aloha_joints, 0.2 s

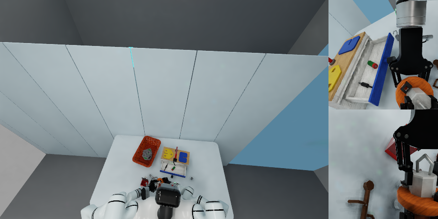R joints 8 110 -147 -92 -166 -31 -229, 249 21 57, 36 57 -74, 84 14 52, 30. L joints 10 -92 146 92 28 8 -1, 220 67 89, 48 -67 -56, -83 -13 -54, 35. Camera -67 14 1340, 68 2 -73, 5 -100 2
[0.174, -1.603, 2.552, 1.613, 0.492, 0.139, -0.017, 0.56, 0.135, 1.918, -2.565, -1.611, -2.896, -0.534, -3.998, 0.48]

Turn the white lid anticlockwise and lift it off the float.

[0.171, -1.603, 2.560, 1.610, 0.418, 0.139, -0.104, 0.00, 0.135, 1.917, -2.565, -1.611, -2.894, -0.533, -3.998, 0.01]
